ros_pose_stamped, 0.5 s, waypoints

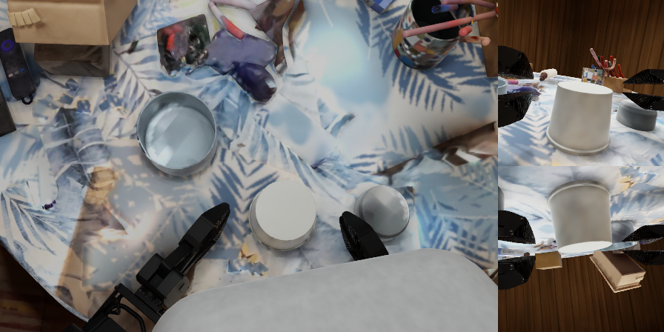R 260 -107 95, 81 57 -15, 19 -3 98, 16. L 259 87 93, 81 -56 -15, -20 -3 -98, 15. Camera 156 38 894, 22 2 -98, 8 -100 0
right_pose: {position: {x: 0.2600, y: -0.1069, z: 0.0947}, orientation: {x: 0.394, y: 0.647, z: 0.598, w: 0.263}}
right_gripper: {position: 0.0155}
left_pose: {position: {x: 0.2595, y: 0.0866, z: 0.0928}, orientation: {x: -0.397, y: 0.646, z: -0.596, w: 0.264}}
left_gripper: {position: 0.0153}

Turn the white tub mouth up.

right_pose: {position: {x: 0.2577, y: -0.1031, z: 0.0907}, orientation: {x: 0.380, y: 0.655, z: 0.596, w: 0.269}}
right_gripper: {position: 0.0144}
left_pose: {position: {x: 0.2582, y: 0.0764, z: 0.0908}, orientation: {x: -0.385, y: 0.651, z: -0.596, w: 0.269}}
left_gripper: {position: 0.0136}
